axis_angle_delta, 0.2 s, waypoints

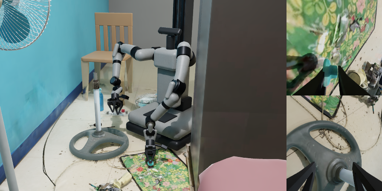R 321 -212 233, 50 51 -70, 82 -1 57, 55. L 416 188 46, 56 48 -68, 51 45 73, 17. Camera 1560 1132 1021, -71 -62 -34, -66 75 0

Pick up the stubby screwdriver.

right position: 0.0 0.2 -0.1; rotation: 0.78 0.09 0.62 0.7
left position: -0.1 -0.2 -0.1; rotation: -0.60 0.62 -0.51 0.3; gripper: 0.0
